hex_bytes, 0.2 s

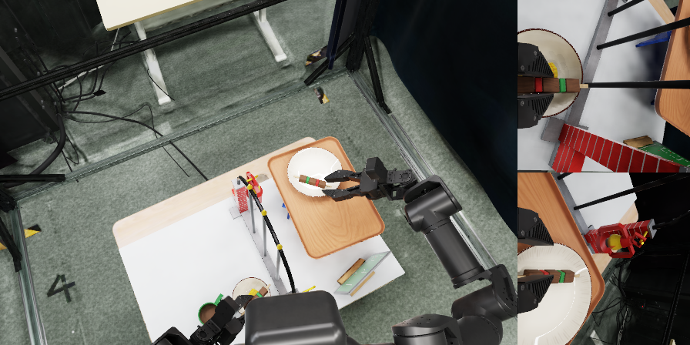R 188 1181 525, -79 58 20, 25 1 97, 37. L -46 1283 193, 48 71 52, 73 1 -69, 21. Camera 1359, -2 90 44, 100 2 0

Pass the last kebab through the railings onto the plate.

86D6B38588D680476AA9988E7DB77A7FE800808FFF
